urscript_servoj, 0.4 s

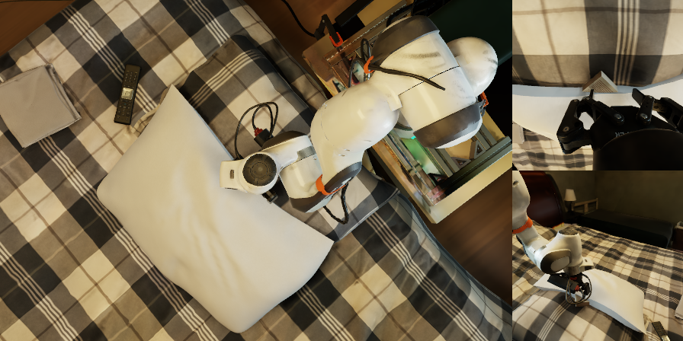R joints -7 10 -3 -150 0 163 -18, 433 -81 155, 2 -2 -100, -12 99 -2, 87. Camera 484 -16 1593, -5 -6 -100, -82 58 1
servoj([-0.1283, 0.1764, -0.0489, -2.6204, 0.0059, 2.8416, -0.3133])
rq_move(0)

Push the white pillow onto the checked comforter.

servoj([-0.1312, 0.2545, -0.0202, -2.4968, 0.0361, 2.7722, -0.3312])
